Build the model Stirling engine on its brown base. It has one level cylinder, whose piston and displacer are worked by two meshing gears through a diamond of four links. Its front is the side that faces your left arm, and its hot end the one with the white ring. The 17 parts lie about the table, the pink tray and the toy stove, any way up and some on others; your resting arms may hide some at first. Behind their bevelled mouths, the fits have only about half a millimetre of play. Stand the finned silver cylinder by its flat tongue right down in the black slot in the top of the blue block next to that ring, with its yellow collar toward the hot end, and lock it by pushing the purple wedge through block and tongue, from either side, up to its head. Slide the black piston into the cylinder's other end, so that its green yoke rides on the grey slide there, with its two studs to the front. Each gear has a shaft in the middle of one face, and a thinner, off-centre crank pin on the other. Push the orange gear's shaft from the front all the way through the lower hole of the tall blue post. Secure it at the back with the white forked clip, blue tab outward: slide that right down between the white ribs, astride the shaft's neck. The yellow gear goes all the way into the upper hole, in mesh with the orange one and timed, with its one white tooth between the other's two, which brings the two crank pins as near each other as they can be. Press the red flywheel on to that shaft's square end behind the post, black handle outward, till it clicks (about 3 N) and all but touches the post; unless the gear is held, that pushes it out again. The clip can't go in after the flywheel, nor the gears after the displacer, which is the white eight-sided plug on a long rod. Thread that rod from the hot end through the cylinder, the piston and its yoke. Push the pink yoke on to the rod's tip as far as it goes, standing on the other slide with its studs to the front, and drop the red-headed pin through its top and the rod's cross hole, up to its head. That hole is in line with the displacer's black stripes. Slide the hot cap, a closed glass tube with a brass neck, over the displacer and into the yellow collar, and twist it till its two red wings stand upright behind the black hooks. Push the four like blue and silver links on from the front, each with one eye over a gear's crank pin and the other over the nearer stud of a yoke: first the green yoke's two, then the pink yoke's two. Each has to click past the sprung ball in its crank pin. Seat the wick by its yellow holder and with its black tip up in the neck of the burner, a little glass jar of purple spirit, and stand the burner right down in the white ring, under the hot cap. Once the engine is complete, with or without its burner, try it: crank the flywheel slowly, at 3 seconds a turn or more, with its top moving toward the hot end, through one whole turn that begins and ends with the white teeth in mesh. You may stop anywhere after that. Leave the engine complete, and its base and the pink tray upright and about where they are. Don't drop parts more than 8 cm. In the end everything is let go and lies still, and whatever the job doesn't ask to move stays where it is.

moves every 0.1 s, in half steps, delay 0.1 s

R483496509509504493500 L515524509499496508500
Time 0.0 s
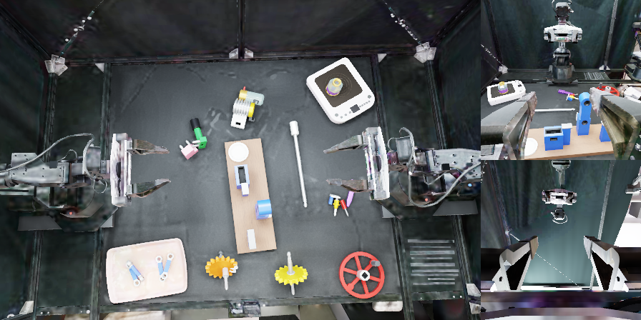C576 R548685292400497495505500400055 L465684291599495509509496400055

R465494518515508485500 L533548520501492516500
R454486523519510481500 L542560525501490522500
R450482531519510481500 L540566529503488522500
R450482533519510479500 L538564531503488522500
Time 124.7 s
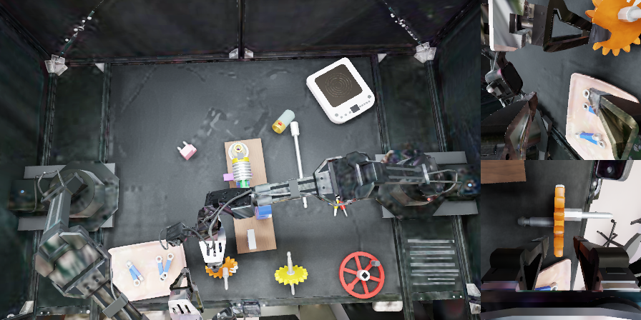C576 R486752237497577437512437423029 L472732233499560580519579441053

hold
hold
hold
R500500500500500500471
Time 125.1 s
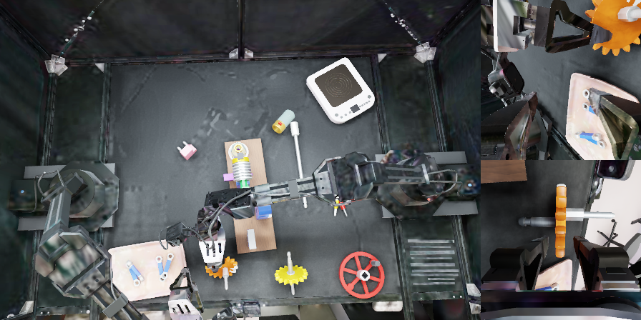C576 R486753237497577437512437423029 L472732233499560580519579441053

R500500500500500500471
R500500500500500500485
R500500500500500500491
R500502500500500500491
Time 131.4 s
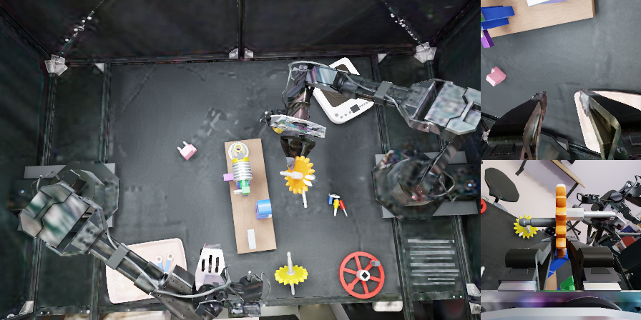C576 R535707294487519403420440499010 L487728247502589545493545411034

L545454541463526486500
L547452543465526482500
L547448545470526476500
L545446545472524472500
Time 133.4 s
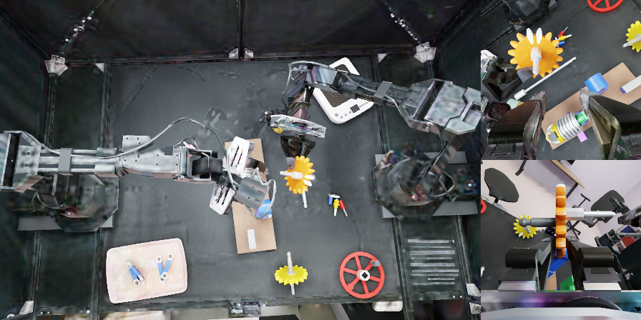C576 R535707294487519403420440499010 L516691285571571498467531411034

L527494518503502486500
L525500518503500490500
L523504514501500492500
L521508511500502494500
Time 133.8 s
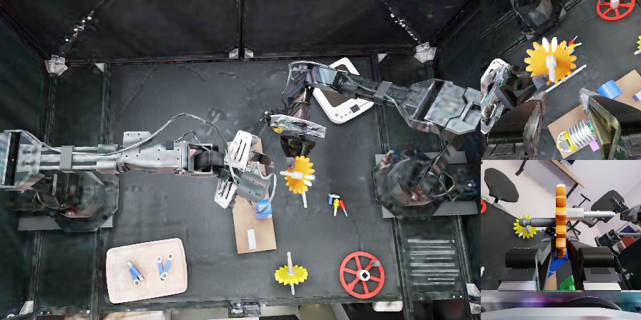C576 R535707294487519403420440499010 L519689288576565500469536412034

L519508511500502494500
L519508513500500494500
L519506511500500494500
L516508505
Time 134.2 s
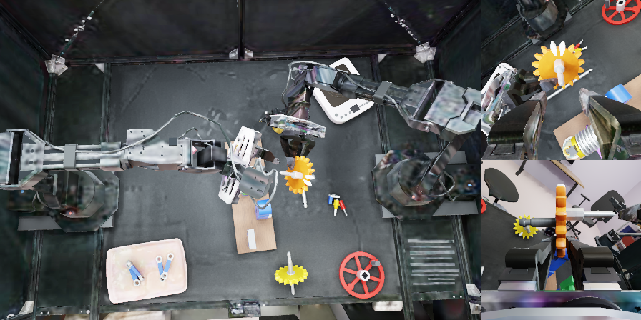C576 R535707294487519403420440499010 L521689290578563500470538413034

L510508501
L508508501
L508506501
L508506501
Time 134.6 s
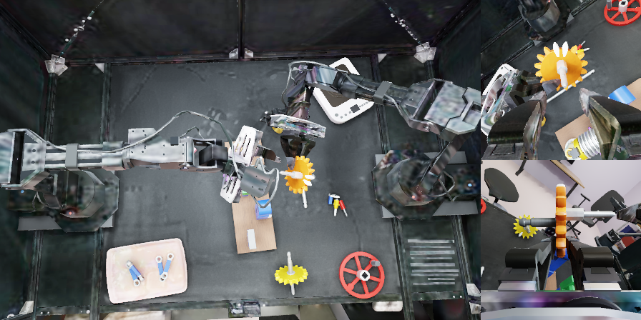C576 R535707294487519403420440499010 L522689290579562500470539413034

L506506498
L504502498
hold
hold
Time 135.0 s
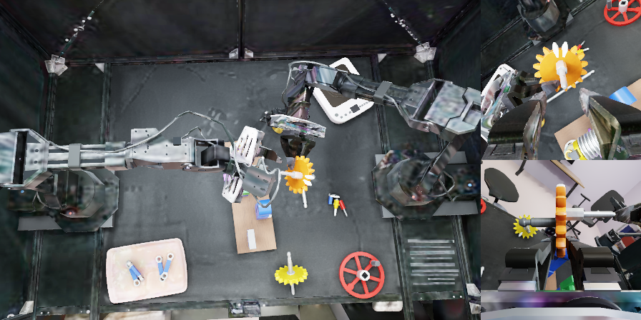C576 R535707294487519403420440499010 L523690290578562500470538413034

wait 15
L516512501
L532524500
L540532499
L540528497500500498500
L528520496
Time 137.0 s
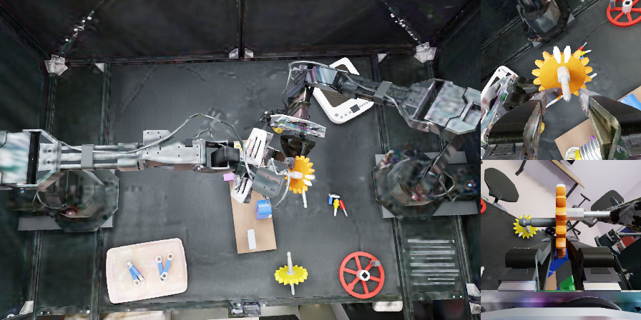C576 R535707294487519403420440499010 L528694291578562500470538413034

L522516493
L521514491
L521512491
L517510491
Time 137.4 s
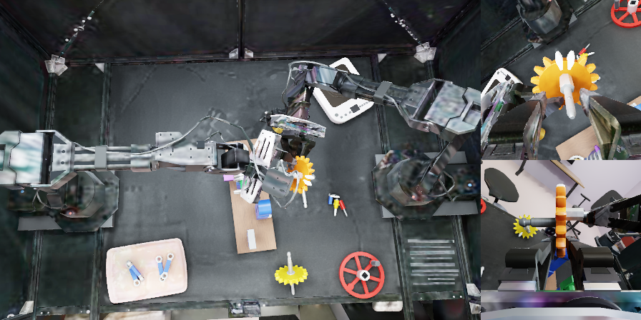C576 R535707294487519403420440499010 L532698291579562501470539413034

L515508491
L515506489
L513506489
L513506489
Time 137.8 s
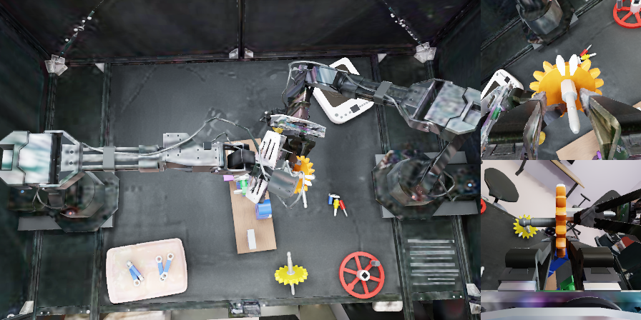C576 R535707294487519403420440499010 L535700292579562501470539413034

L509504491
L505500488
L501494490
L499496488
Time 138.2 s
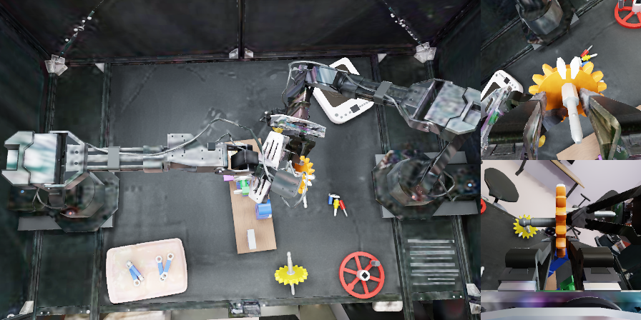C576 R535707294487519403420440499010 L537701292579562501471539413034

L501496488
L501496490
L499494490
L499498490
L498498494
L498498496
hold
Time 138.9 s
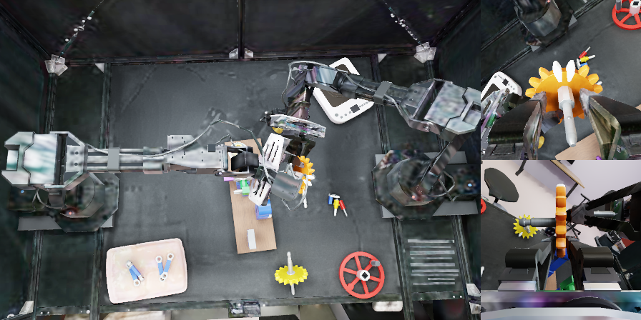C576 R535707294487519403420440499010 L537701291579562500470539413033

L500498500500500498466
L498498500500500498466
L498500500500500498480
L498498502500500498485
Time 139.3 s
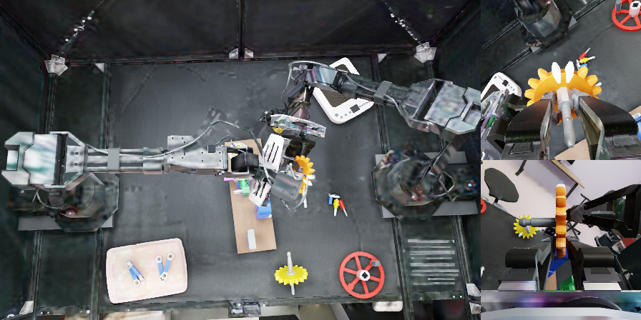C576 R535707294487519403420440499010 L537701290579561500470539413015

L498498502500500500485
L498500502500500500485
hold
hold
hold
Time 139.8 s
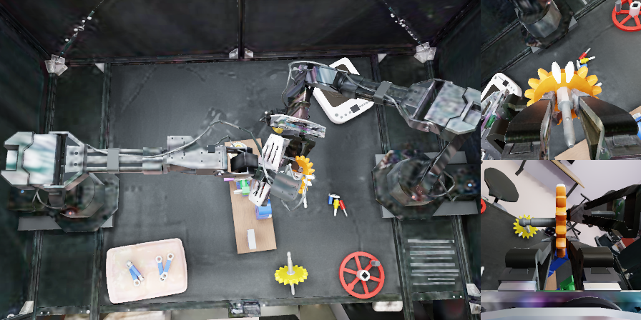C576 R535707294487519403420439499010 L537701290579561500470539413015

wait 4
R502500500500500500520
R500502500500500500520
R500500500500500500515
hold
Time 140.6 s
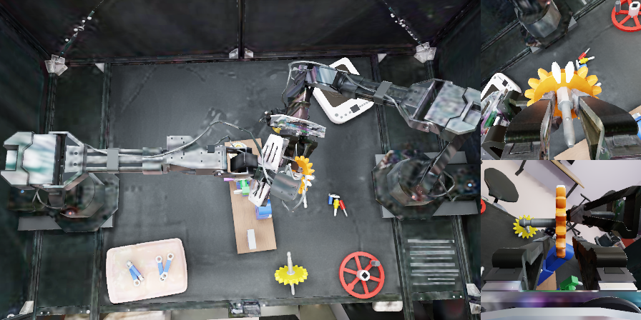C576 R535707294487519403420439499027 L537701290579561500470539413015

hold
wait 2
R503498518
R504494534
R505494542
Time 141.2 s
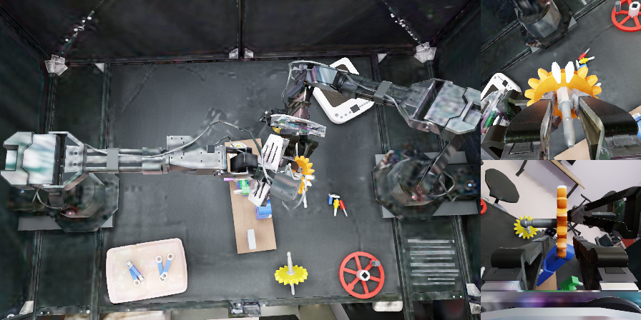C576 R535707295487519403420439499028 L537701290579561500470539413015

R502494530
R500496526
R501496522
R500496524
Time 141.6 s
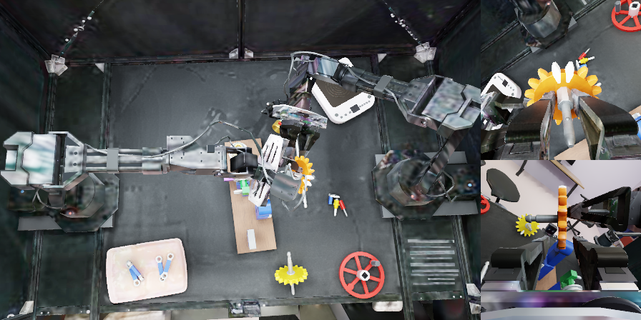C576 R536706300487519403421439499028 L536701290579561500470539413015

R500496524
R500496524
R501498522
R503498522
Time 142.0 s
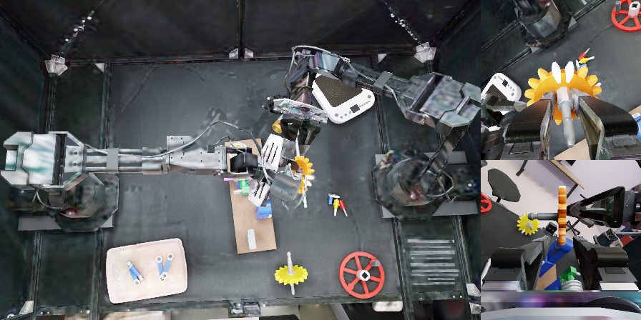C576 R537705303487519403421439499028 L536701290579561500470539413015

R501500516
R499500510
R498500506
R498500506
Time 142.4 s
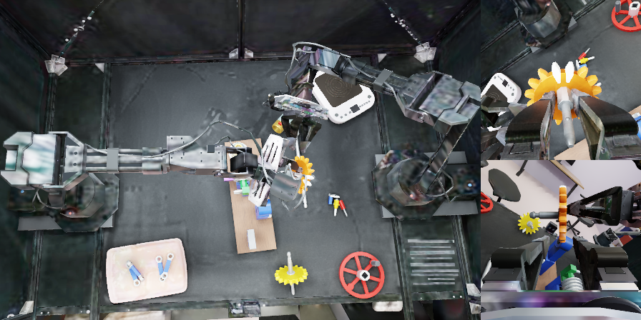C576 R537705305487519403421439499028 L536701290579561500470539413015

R498498504
hold
hold
hold
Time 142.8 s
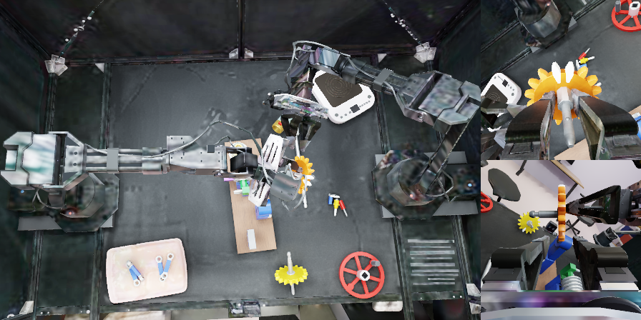C576 R537705305487519403421439499028 L536701290579561500470539413015

hold
L472490496
L444478494496500496490
L427476489
L428494473490500493490
L431514459487500491490
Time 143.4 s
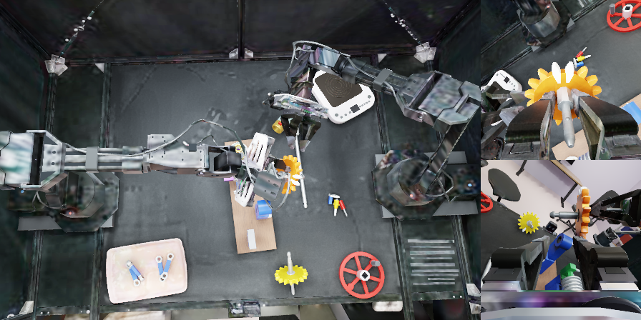C576 R537705305487519403421439499028 L528696289581558499472538412015

L433526446483500489490
L455524455486500493490
L463534453484500493490
L461548449481498491490
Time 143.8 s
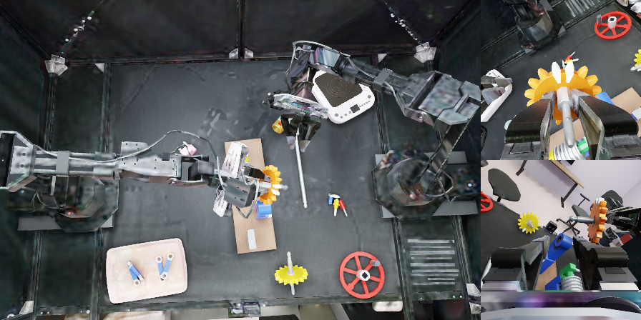C576 R537705305487519403421439499028 L518697283586552496475533409015

L454558435477498488490
L469542452485500491490
L469548458483498491490
L461560457479496489490
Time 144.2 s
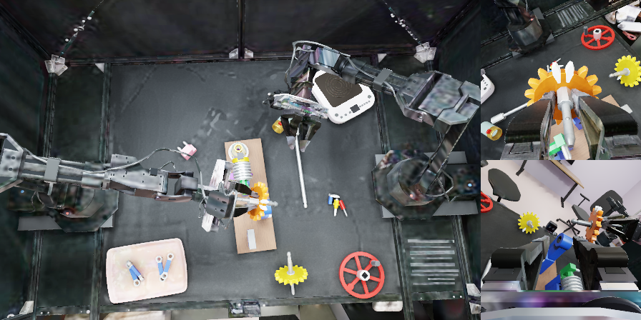C576 R537705305487519403421439499028 L512702275590543492480524405015

L459562453477496488490
L453566451479498487490
L449570457477496484490
L456562465481496489490
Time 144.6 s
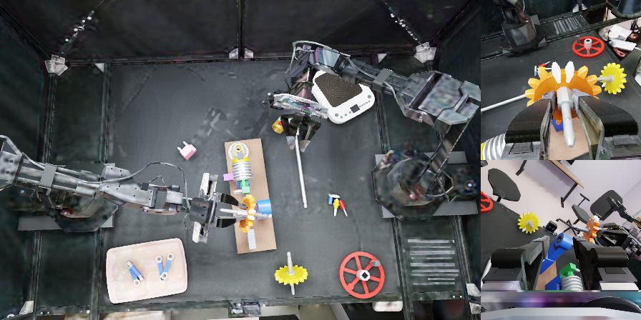C576 R537705305487519403421439499028 L505709268594532490486511402015

L452564475481494489490
L443576480477490486490
L457562485485492491490
L456558491487492491490
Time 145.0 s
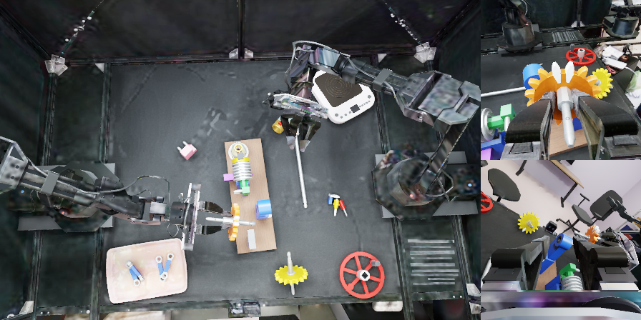C576 R537705305486519403421439499028 L497715264598519492492498400015

L448564499485490489490
L448568505485488483490
L451568507489488481490
L479578517495486484490
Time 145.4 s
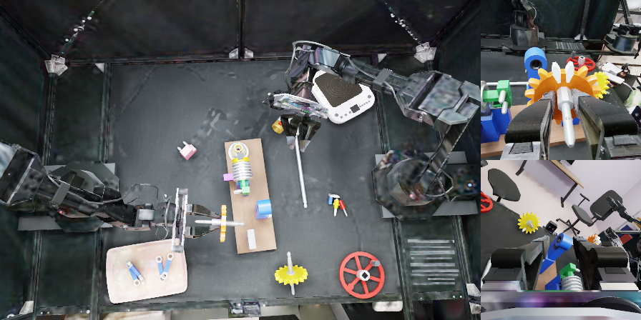C576 R537705305486519403420439499028 L491722265600506498499487401015

L501582522501486490490
L511578521504488494490
L517564517504490500490
L517554519504492504490
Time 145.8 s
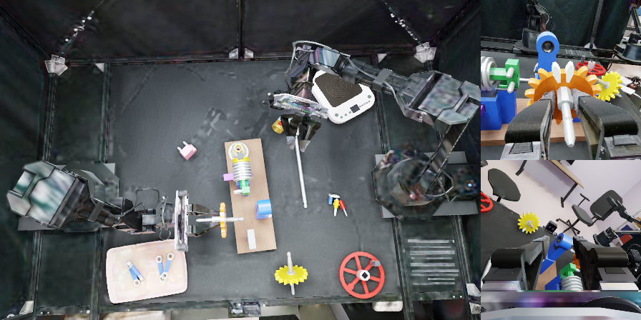C576 R537705305486519403420439499028 L491732267600497506506485401015

L513550519504492506490
L511542517504494506490
L507538511504496506490
L505534510504496506490
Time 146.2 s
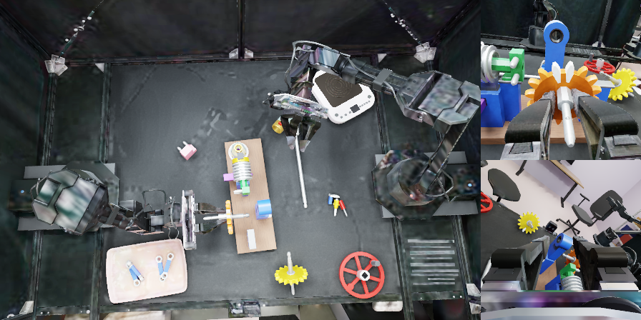C576 R537705305487519403420439499028 L495737270599496510510486402015

L503534510504498506490
L503532512502498506490
L503532512502498506490
L501530508504498506490
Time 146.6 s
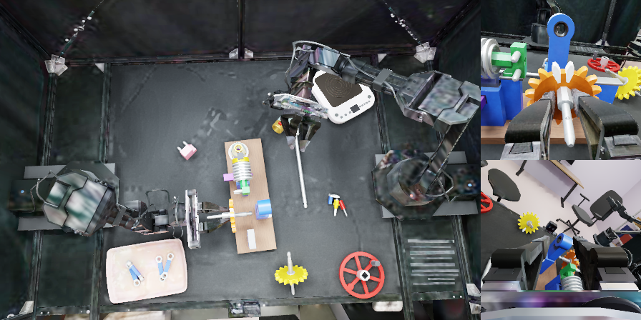C576 R537705305487519403420439499028 L497739271599497512511486402015

L496526506504498506490
L494522504502500506490
L492520501502500506490
L492518501
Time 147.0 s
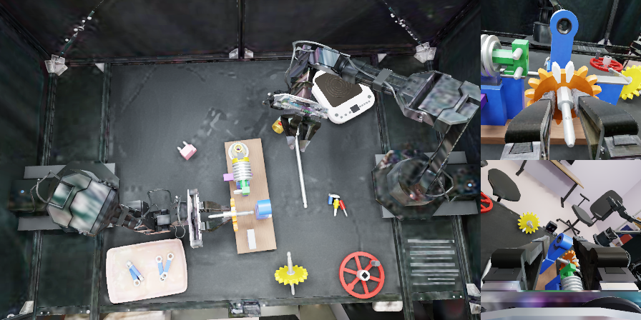C576 R537705305487519403420439499028 L497740271599497513512486402015

L494520504502500506490
L494516502
L494510502
L494508502
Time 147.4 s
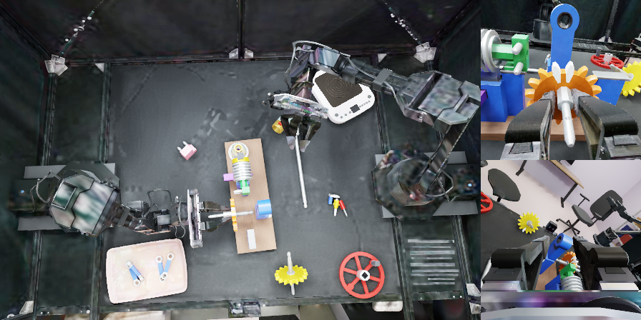C576 R537705305487519403420439499028 L497742271599498513512487402015

L496506504
L498504502
hold
hold
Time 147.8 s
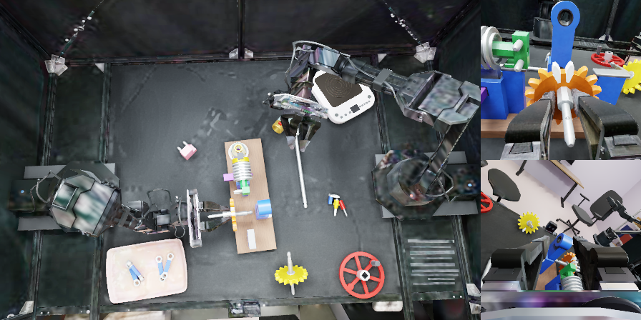C576 R537705305487519403420439499028 L497742272599499513512487402015

L504500500
L510502503
L516500503
L516500505
L514498499
L510496499
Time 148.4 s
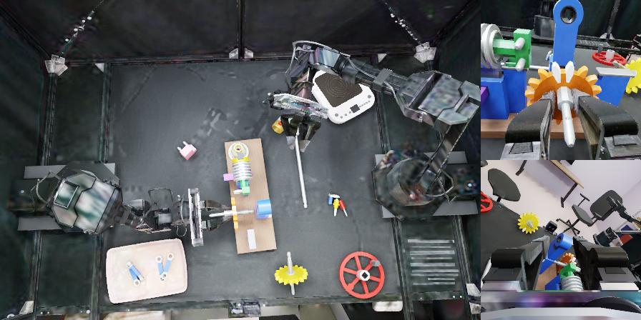C576 R537705305486519403420439499028 L498743272599500513513487402015

L508496499
L508494497
L508496497
L508494499
L504496498
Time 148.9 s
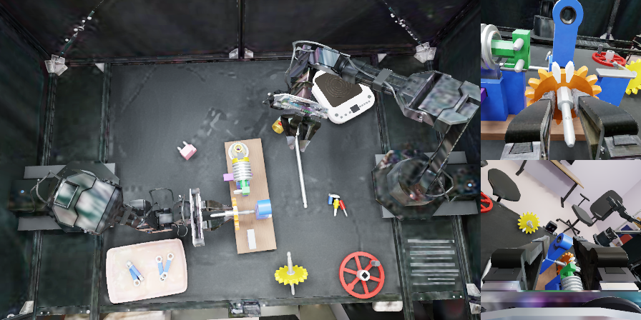C576 R537705305486519403420439499028 L499743272599500513513486402015

hold
hold
hold
L504500500
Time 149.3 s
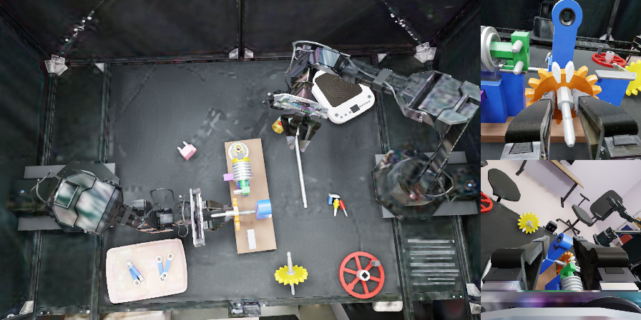C576 R537705305486519403420439499028 L499743272599500513513487402015

L506500500
L508500503
L508500501500502502490
L512500503
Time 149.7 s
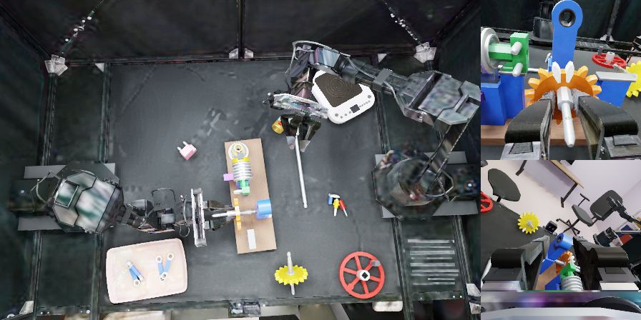C576 R537705305486519403420439499028 L500743272599500513513487402015

L516498501
L514496501
L514498501
L514500501
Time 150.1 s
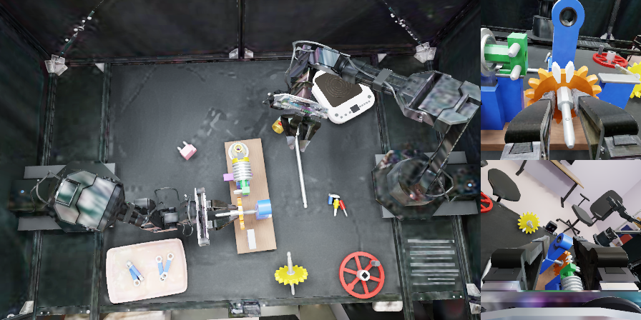C576 R537705305486519403420439499028 L502743273599501512512487402015

L514500503
L514500501
L516498501
L514498501
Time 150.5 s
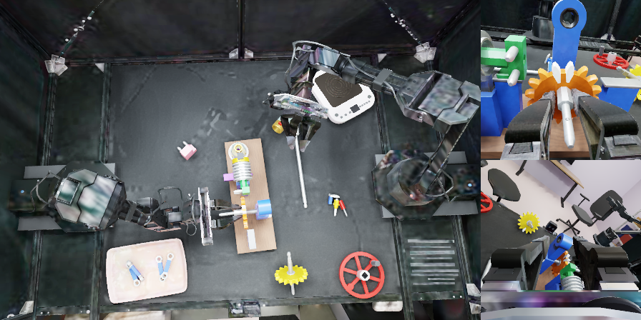C576 R537705305486519403420439499028 L505743273599501512512487402015

L514498501
L516500501
L514498501
L514498503
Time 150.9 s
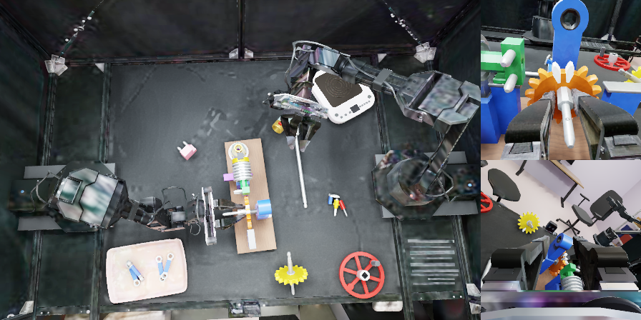C576 R537705305486519403420439499028 L507743273599501512512487402015

L516498501
L514498501
L514498501
L516498501
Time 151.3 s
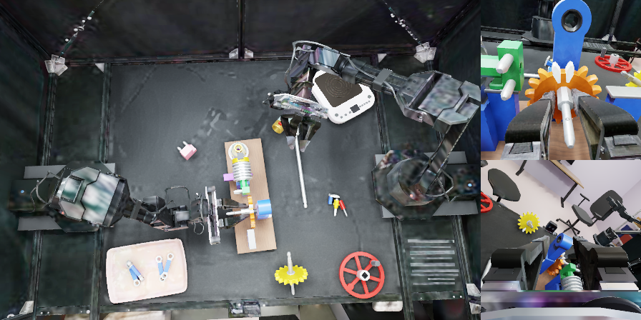C576 R537705305486519403420439499028 L509743274599501512512487402015

L516498501
L510500501
hold
L500500500
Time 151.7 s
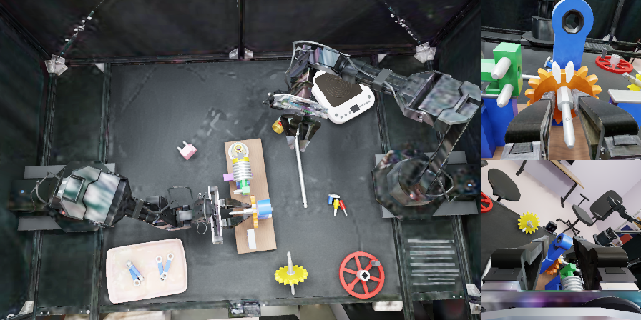C576 R537705305486519403420439499028 L511743274599501512512487402015

L500500500
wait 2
L500500500500500500518
L500500502500500500518
L500500502500500500515
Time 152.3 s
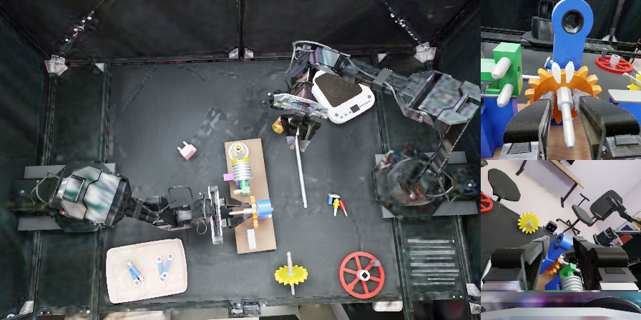C576 R537705305486519403420439499028 L511743274599501512512487402023

hold
hold
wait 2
L472500496
L450500493
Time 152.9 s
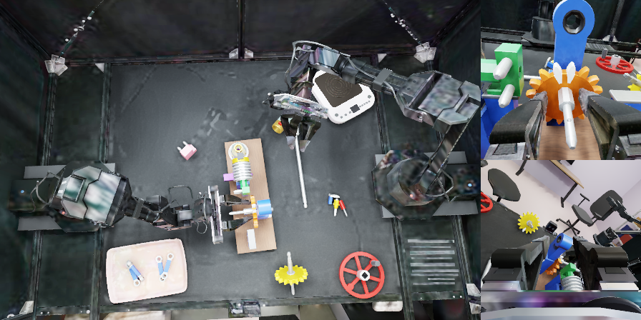C576 R537705305486519403420439499028 L511743274599500512512487402032

L441500488
L459494485
L465494488
L464494492
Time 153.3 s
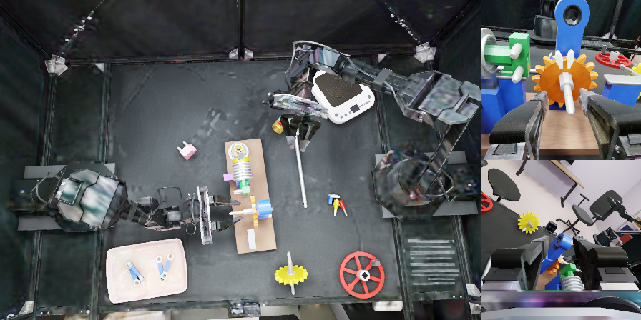C576 R537705305486519403420439499028 L503743274599501513513488402032

L465494490
L469494488
L473494490
L476494492
